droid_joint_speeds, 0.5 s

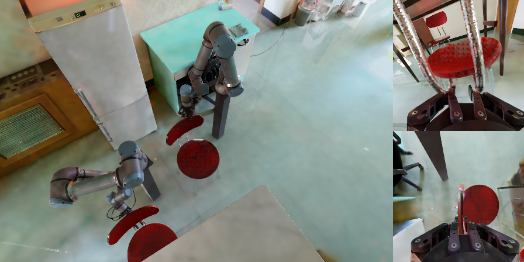R joints -210 -73 145 -160 -83 -4, 25 -69 -53, -12 5 -99, -90 42 13, 19. L joints 148 8 127 -187 -48 60, -211 697 -379, -81 -4 -59, 15 95 -27, 38. Camera -712 618 1455, 35 -37 -86, -72 -69 0

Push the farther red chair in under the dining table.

[-0.09, -0.09, 0.25, -0.18, 0.00, 0.19, 1.00, 0.54, 0.10, -0.17, -0.56, 0.24, 0.83, 0.57]
